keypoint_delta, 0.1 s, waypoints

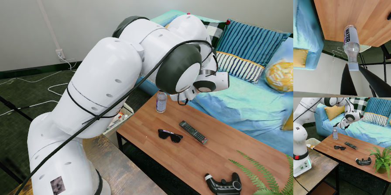R 94 613 688, -77 50 40, -46 1 -89, 31. Camera 808, 1 71 71, 100 -1 0

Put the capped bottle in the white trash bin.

R498466499495500493501498505
